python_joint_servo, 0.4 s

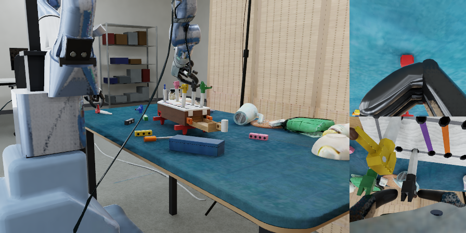R joints 86 -73 -14 -90 -75 50 -57, 469 -24 183, 60 -11 -79, 5 99 -11, 30, tips -7 95 117, -23 117 144, -25 79 89, -39 79 74, -58 82 68. L joints -14 -75 17 -57 67 63 -38, 280 558 35, 25 -52 -81, 90 43 0, 33, tips 4 94 123, 24 121 144, 24 77 86, 39 75 74, 56 75 66. Camera -234 -966 266, 54 82 -18, 84 -55 0
right.servo_j([1.498, -1.279, -0.239, -1.567, -1.302, 0.876, -0.999])
right.gripper.move(0.030)
right.move_thumb(-0.007, 0.095, 0.117)
right.move_index(-0.023, 0.117, 0.144)
right.move_middle(-0.025, 0.079, 0.089)
right.move_ring(-0.039, 0.079, 0.074)
right.move_little(-0.058, 0.082, 0.068)
left.servo_j([-0.249, -1.310, 0.299, -0.997, 1.167, 1.094, -0.660])
left.gripper.move(0.033)
left.move_thumb(0.004, 0.094, 0.123)
left.move_index(0.024, 0.121, 0.144)
left.move_middle(0.024, 0.077, 0.086)
left.move_ring(0.039, 0.075, 0.074)
left.move_little(0.056, 0.075, 0.066)

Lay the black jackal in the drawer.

right.servo_j([1.487, -1.311, -0.229, -1.557, -1.268, 0.876, -1.027])
right.gripper.move(0.000)
right.move_thumb(-0.005, 0.098, 0.111)
right.move_index(-0.022, 0.110, 0.141)
left.gripper.move(0.039)
